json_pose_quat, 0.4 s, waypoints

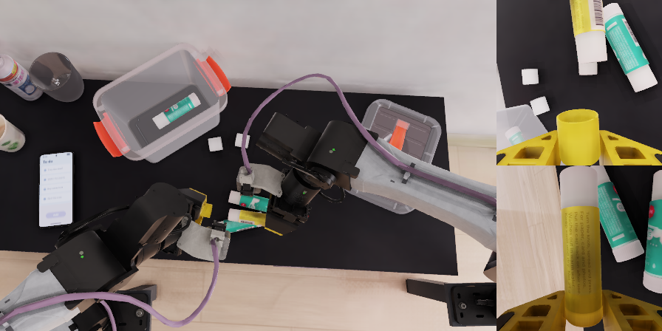R 168 54 99, -45 40 -80, 81 -20 -55, 23. L 187 189 123, 38 -43 -82, -82 25 -51, 23. Camera 109 102 771, 23 -1 -97, -2 -100 0
{"right": {"position": [0.168, 0.054, 0.099], "rotation": [0.309, -0.772, -0.551, 0.068], "gripper": 0.023}, "left": {"position": [0.187, 0.189, 0.123], "rotation": [0.036, -0.535, 0.789, -0.301], "gripper": 0.023}}

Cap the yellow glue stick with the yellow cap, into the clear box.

{"right": {"position": [0.162, 0.064, 0.119], "rotation": [0.328, -0.766, -0.548, 0.068], "gripper": 0.000}, "left": {"position": [0.185, 0.186, 0.114], "rotation": [0.038, -0.539, 0.789, -0.292], "gripper": 0.000}}
